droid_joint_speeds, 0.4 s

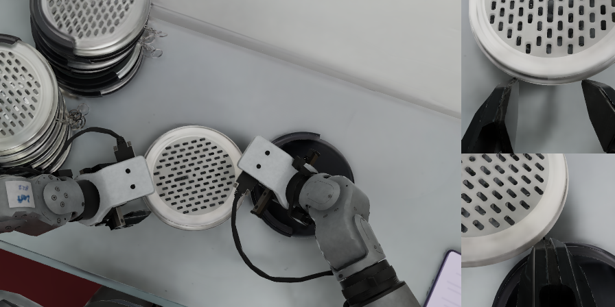R joints -57 -35 54 5 28 37 39, 290 9 51, 9 64 -76, 99 -12 2, 0. L joints -5 89 -18 -47 -75 44 10, 191 135 69, 39 -40 -83, -71 -70 0, 51. Camera 147 -23 991, 16 8 -98, 43 -90 0

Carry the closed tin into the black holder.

[0.33, -0.43, -0.24, -0.24, 0.14, -0.02, -0.12, 1.00, -1.00, -0.69, -0.51, 0.27, 0.17, 0.69, -0.14, 0.37]
